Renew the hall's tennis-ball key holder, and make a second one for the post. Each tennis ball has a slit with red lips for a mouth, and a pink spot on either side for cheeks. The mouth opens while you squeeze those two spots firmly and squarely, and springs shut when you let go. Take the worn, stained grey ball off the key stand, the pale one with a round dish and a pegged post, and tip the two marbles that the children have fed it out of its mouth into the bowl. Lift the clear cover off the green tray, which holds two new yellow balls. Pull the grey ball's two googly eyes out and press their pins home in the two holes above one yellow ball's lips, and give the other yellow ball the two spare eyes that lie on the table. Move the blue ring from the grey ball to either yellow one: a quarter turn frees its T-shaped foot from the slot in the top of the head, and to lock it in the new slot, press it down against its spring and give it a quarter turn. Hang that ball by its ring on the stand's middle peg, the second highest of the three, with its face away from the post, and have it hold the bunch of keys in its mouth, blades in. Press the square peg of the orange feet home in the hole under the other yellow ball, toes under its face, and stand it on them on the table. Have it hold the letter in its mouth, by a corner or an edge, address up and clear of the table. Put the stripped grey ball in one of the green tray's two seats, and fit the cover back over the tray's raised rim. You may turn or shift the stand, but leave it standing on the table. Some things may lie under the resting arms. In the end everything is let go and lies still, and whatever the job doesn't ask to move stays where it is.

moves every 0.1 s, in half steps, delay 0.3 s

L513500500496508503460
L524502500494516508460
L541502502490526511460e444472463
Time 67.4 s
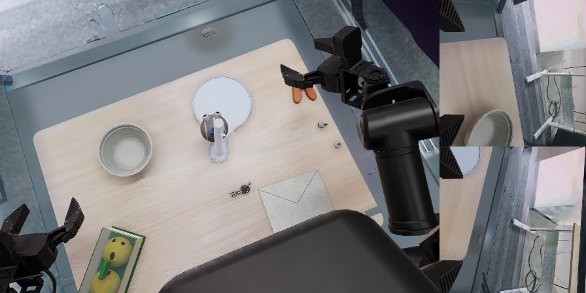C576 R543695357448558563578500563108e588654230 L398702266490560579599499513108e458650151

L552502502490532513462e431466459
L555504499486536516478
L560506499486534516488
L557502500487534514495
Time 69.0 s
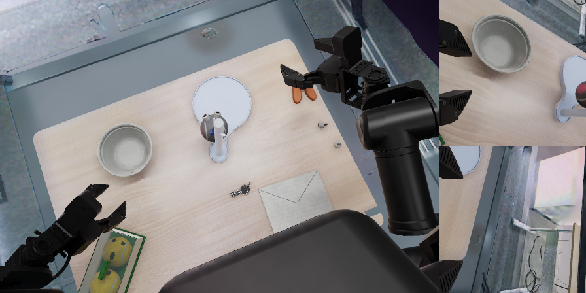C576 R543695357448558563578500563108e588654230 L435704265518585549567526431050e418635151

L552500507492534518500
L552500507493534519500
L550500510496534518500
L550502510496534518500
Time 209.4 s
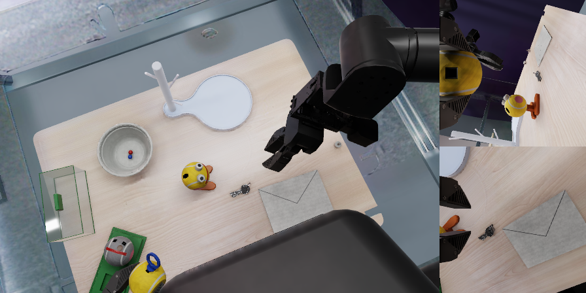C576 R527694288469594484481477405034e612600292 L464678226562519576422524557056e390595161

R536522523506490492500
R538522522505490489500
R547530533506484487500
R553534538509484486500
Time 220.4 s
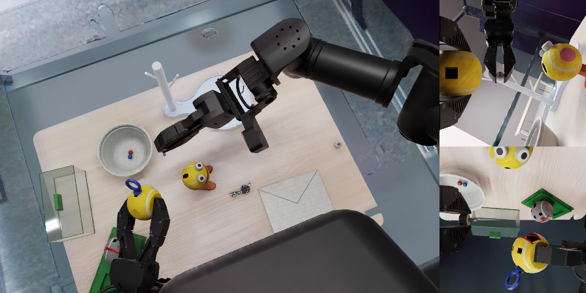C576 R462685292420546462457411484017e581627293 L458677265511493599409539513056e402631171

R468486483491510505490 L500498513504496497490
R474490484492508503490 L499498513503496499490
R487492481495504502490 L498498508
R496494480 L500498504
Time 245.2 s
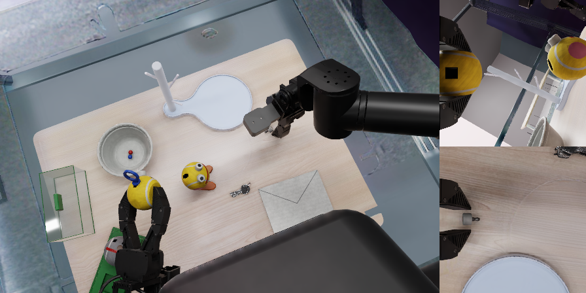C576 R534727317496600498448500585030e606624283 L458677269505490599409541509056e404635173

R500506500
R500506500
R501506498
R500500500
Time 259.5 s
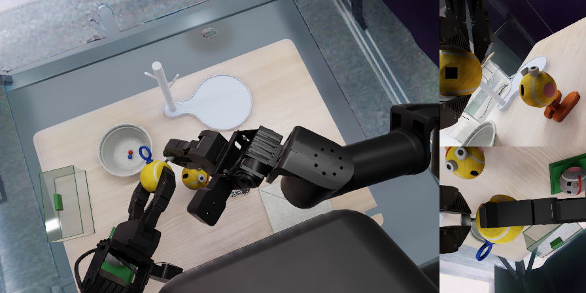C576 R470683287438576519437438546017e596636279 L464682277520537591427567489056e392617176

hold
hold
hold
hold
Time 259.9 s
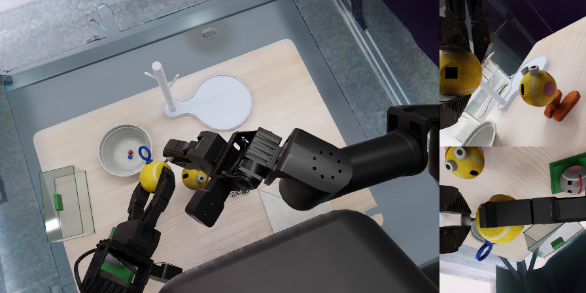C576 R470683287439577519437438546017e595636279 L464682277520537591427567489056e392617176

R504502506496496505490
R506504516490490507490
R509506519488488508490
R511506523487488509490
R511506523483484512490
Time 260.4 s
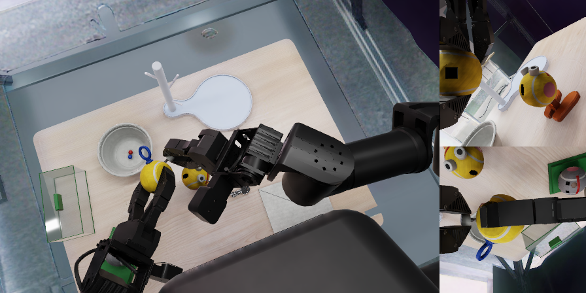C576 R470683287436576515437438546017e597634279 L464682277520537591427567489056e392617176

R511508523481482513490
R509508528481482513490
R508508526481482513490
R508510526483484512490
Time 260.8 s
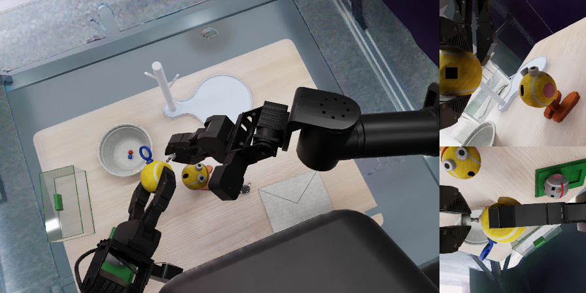C576 R470683288429570497436438546017e604628281 L464682277520537591427567489056e392617176

R505510522484486510490
R501506516488488508490
R501506512490490507490
R497504501494494504490
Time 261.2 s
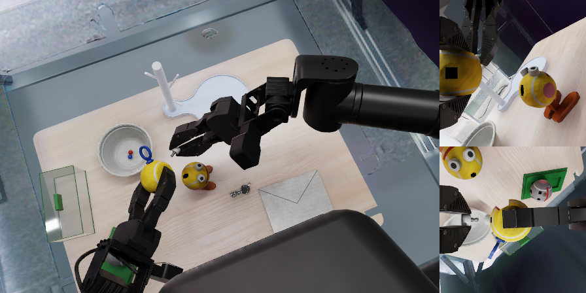C576 R472684291424561477436438546017e603626284 L464682277520537591427567489056e392617176

R497506492
R494500484
R494502484
R494504484
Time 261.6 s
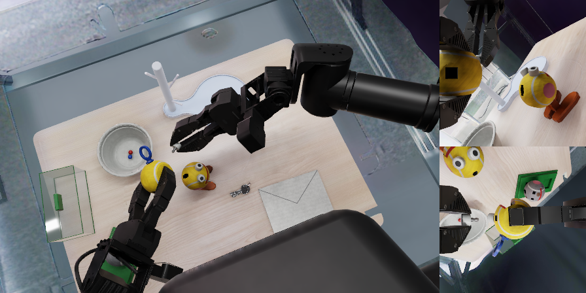C576 R472684293423556469436438546017e599627285 L464681277520537591427567489056e392617176

R497504488
R499504493
R500506496
R502506496
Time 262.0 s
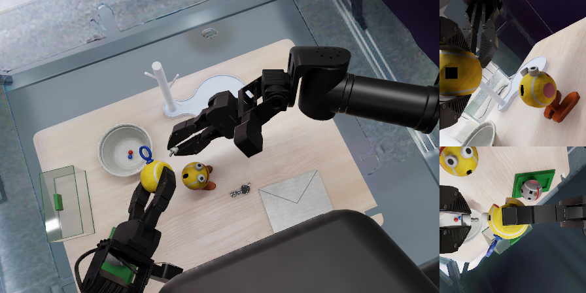C576 R470684290423556469436438545017e599628285 L464681277520537591427567489056e392617176

R502506496
R502506496
R502506496
R502506496
R501504498
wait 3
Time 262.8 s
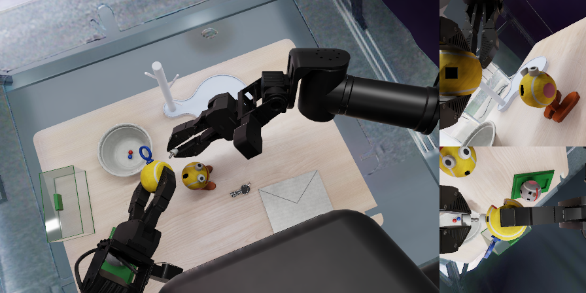C576 R470684290423556469436438545017e599628285 L464681277520537591427567489056e392617176

R500500496
R499498488
R498498486
R497498488
R498500495
hold
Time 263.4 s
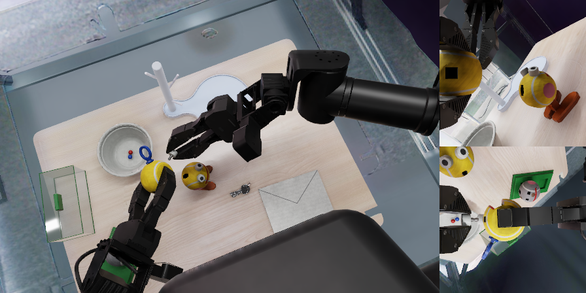C576 R470684288423556469436438546017e600628284 L464681277520537591427567489056e392617176

hold
hold
R501498498
R499498497
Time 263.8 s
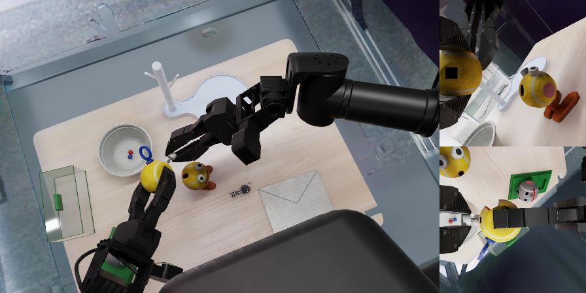C576 R470684287423556469436438546017e600628284 L464681277520537591427567489056e392617176

R498498495
R497498492
R494498489
R494498489
R494496489
R494496489
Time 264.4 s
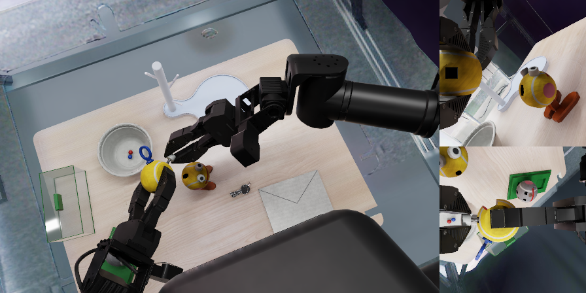C576 R469684286423556469436438546017e600628284 L464681277520537591427567489056e392617176

R493496486
R493496486
R495496487
R498496490
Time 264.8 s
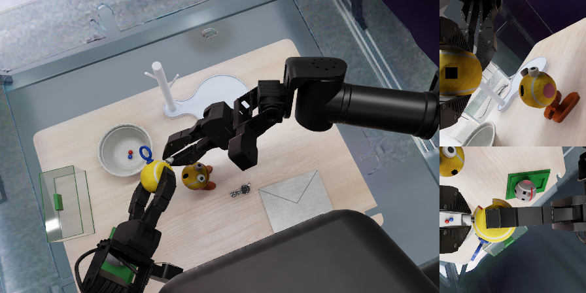C576 R468683285424557470436438546017e600629284 L464681277520537591427567489056e392617176

R498496490
R498496490
R498496490
R498496490
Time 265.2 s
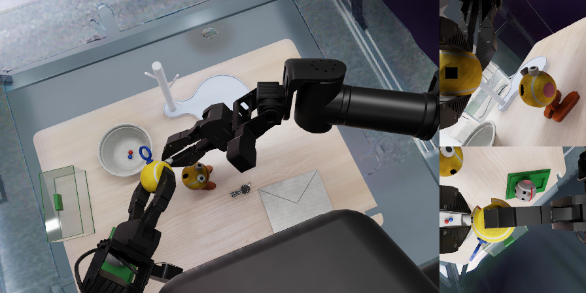C576 R468683284424557470436438546017e600629283 L464682277520537591427567489056e392617176

R497496492
R497496492
R497496492498498504514
R497496492498498504512
R497496492497498501510
R499498493
R498498495
R498498495
R500498496
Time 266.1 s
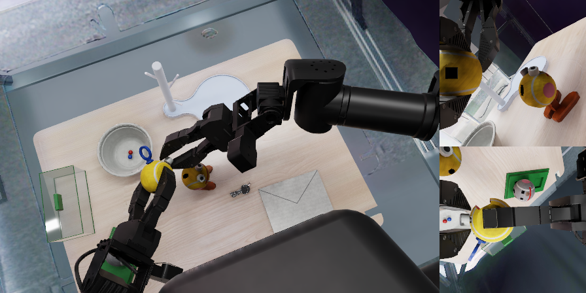C576 R468683284423556469436438546028e600629283 L464682277520537591427567489056e392617176

R500498496
R505496504
R510496511
R512498517
R509498518
R507498519
R509498519
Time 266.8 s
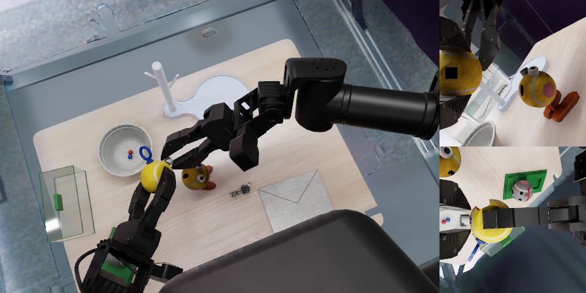C576 R469683284423555468436438546029e600629284 L464682277520537591427567489056e392617176

R510498522
R509498524
R505498518
R503498512503500499472
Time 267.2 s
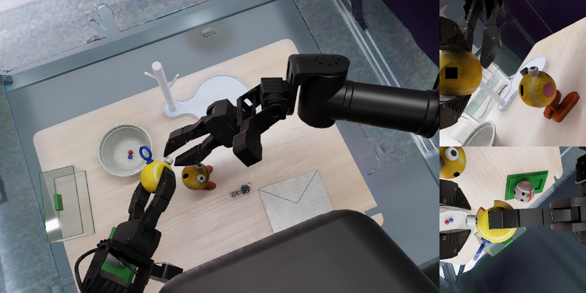C576 R470683286423555468436438546029e600628284 L464682277520537591427567489056e392617176

R503496508502500501472
R501498507502500501481
R500498509
R501498507
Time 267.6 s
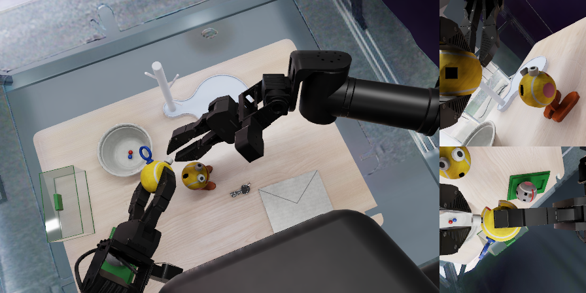C576 R471683287423556468436438546012e600628284 L464682277520537591427567489056e392617176

R501498507
R501498507
R501498507
R501498507
R501498507
R501498507
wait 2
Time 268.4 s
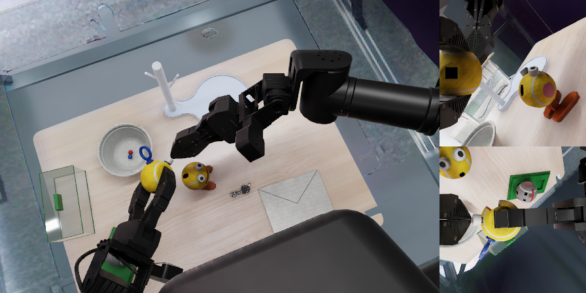C576 R471683288423556468436438545000e600628284 L464682277520537591427567489056e392617176

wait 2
R498500495
R497500492
R496500489
R496502489
R497502488
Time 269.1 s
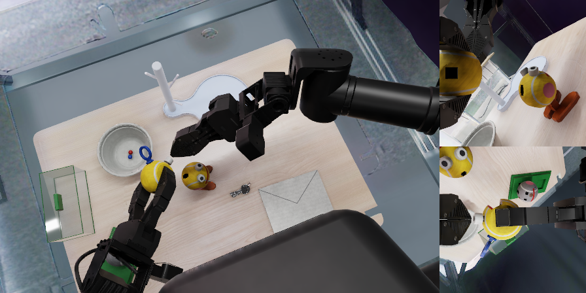C576 R471682288423556468436438545000e601627284 L464682277520537591427567489056e392617176

R495502487
R494502484
R495502487
R495500487
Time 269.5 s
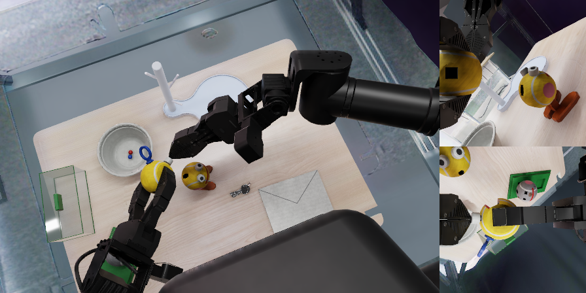C576 R470682287423556469436438545000e601628284 L464682277520537591427567489056e392617176

R497500488
R497500488
R497500488
R497500488
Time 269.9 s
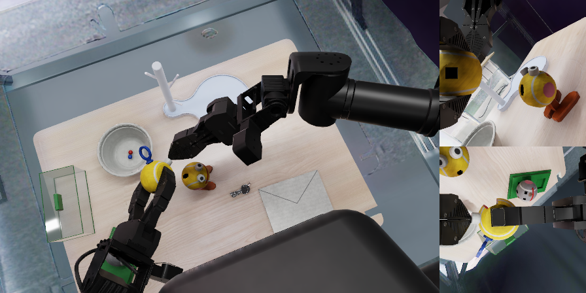C576 R470682287423556469436438545000e601627284 L464682277520537591427567489056e392617176

R497500488
R497500488
R497500488
R512496503498500499534
R527490517498500499534
R541496521497502496540
R544506525497508492526
R546522506494514484514
R545534488491518481506
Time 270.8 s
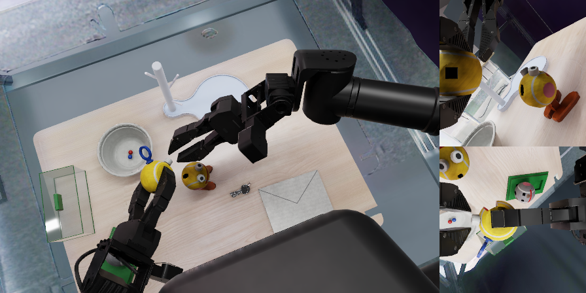C576 R473681288423556468436439546029e603626284 L464682277520537591427567489056e392617176

R549540474490520478500
R555544473489522475500
R556544471487522476500
R555544473487522476500
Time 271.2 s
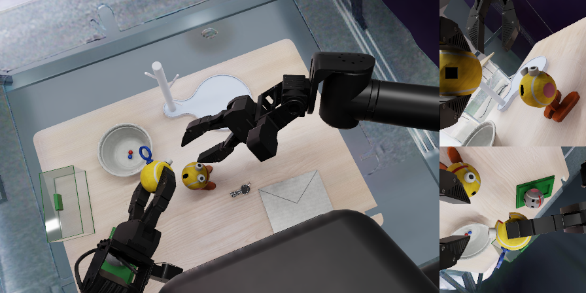C576 R482686289427563474435448556048e610622282 L464682277520537591427567489056e392617176

R555548473488522474500
R555548473488522474500
R555548473487522476500
R555548473489522477500
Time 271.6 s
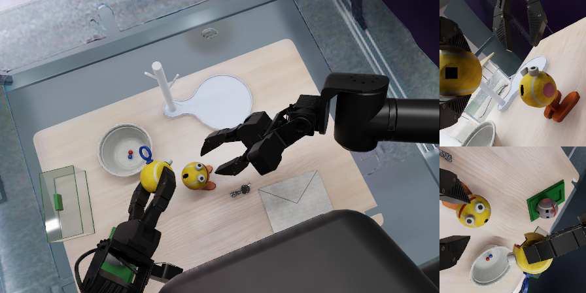C576 R493694284435573480438464570048e616618278 L464682277520537591427567489056e392617176

R555550473489522475500
R548546474489520477500e504516482
R530530483492514485500e500516485
R522524486494512489500
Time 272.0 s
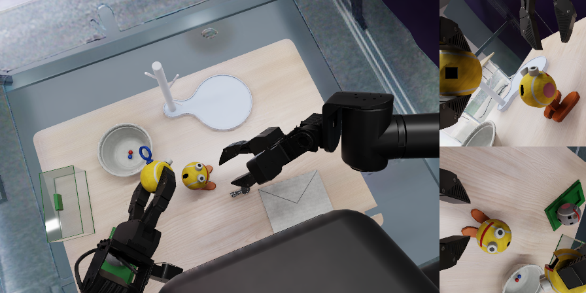C576 R504704280446582483446481582048e619618276 L464682277520537591427567489056e392617176

R525524489494512489500
R521522488493510490500
R517518492497508492500
R511510496498506495500
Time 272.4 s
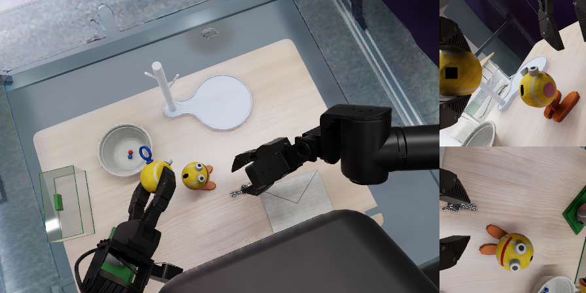C576 R511711277454587484453491588048e619620273 L464682277520537591427567489056e392617176

R510508493497504496500
R509510495498504495500
R511512496498506495500
R509510495497504496500
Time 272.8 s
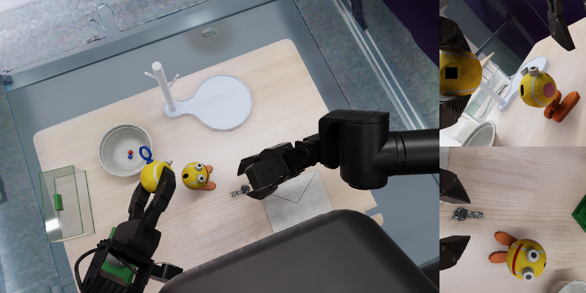C576 R514714275457589484457496590048e619621272 L464682277520537591427567489056e392617176

R511512496498504495500
R510510498498504495500
R504504497
hold
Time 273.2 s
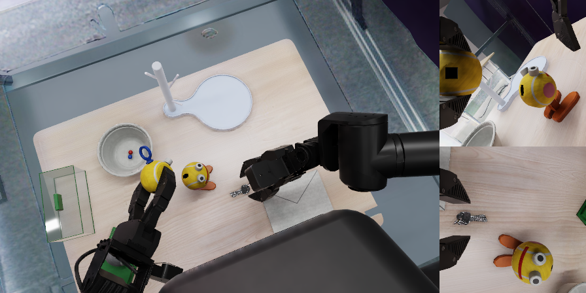C576 R516716274460590484460499592048e619622272 L464682277520537591427567489056e392617176

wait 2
R500516500
R498530499
R499524497
R498520495
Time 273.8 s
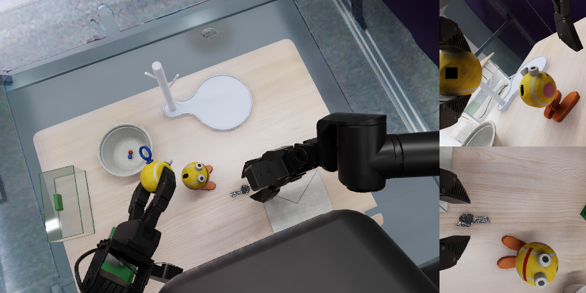C576 R516717274461591484461500592048e618622272 L464682277520537591427567489056e392617176

R495520497
R495520496
R495516496
R497512496
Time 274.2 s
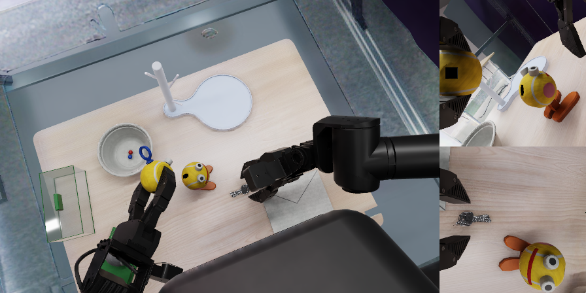C576 R516721274461591484461500592048e617625271 L464682277520537591427567489056e392617176

R495512496
R495514497
R494514495
R496508498500500500460
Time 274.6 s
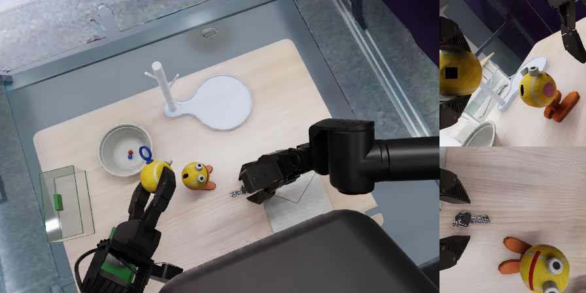C576 R515724274461591484461500592048e616626271 L464682277520537591427567489056e392617176

R498502499500500500460
R500500500502500501461
R500500500502500501475
R501502498500500500475
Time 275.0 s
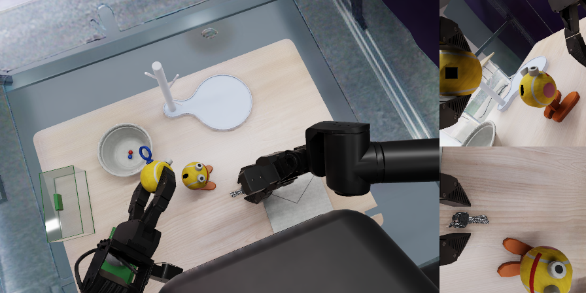C576 R514726273461591483462500592033e615628270 L464682277520537591427567489056e392617176

R501502498500500500475
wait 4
R502476501
R502450501
R496438509493498506490 L511494505511506501490
R492442518487498509490 L523490508520512500490
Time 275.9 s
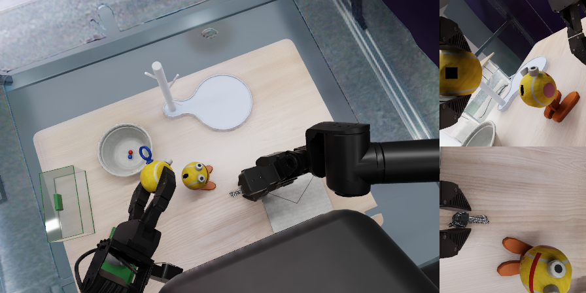C576 R514726273461591484462500592026e615627270 L464682277520537591427567489056e392617176

R494442532482498514490 L530494507524514500490
R493440534479496517490 L536494508529516500490
R496442542479498517490 L538494509530518501490
R495442540478498519490 L537494511531518504490
